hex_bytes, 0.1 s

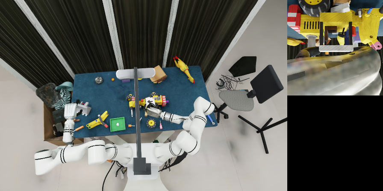R 53 1184 526, -11 56 82, -99 -4 -11, 68, tips -9 78 136, -18 137 151, -18 82 83, -33 77 73, -53 77 67. L -456 1115 480, 31 74 60, -17 -58 80, 45, tips -3 86 143, 13 126 161, 19 77 104, 39 77 99, 54 76 80. Camera 1356, 0 89 45, 100 0 0

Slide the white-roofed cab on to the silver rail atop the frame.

80A7EB7F77E77E381AC97800800800800800800800800800800800800800800800800800800800800800826800800800800800800800800800800800800800800800
